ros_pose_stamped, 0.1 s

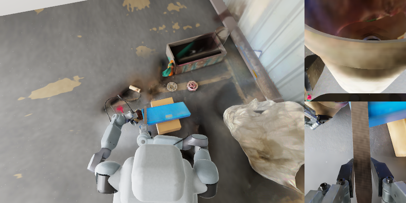R 338 90 161, 39 2 -92, 7 -100 1, 24. L 492 190 54, 35 -36 -87, -87 -46 -17, 94. Camera 21 14 1561, 39 2 -92, 3 -100 -1
right_pose: {position: {x: 0.3384, y: 0.0904, z: 0.1608}, orientation: {x: -0.979, y: -0.034, z: -0.200, w: 0.001}}
right_gripper: {position: 0.0239}
left_pose: {position: {x: 0.4919, y: 0.1900, z: 0.0545}, orientation: {x: 0.815, y: -0.519, z: 0.252, w: 0.058}}
left_gripper: {position: 0.0940}

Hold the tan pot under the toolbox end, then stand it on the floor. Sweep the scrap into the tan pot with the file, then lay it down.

right_pose: {position: {x: 0.3375, y: 0.0918, z: 0.1610}, orientation: {x: -0.979, y: -0.038, z: -0.199, w: 0.007}}
right_gripper: {position: 0.0000}
left_pose: {position: {x: 0.4977, y: 0.1907, z: 0.0524}, orientation: {x: 0.815, y: -0.519, z: 0.250, w: 0.059}}
left_gripper: {position: 0.0529}
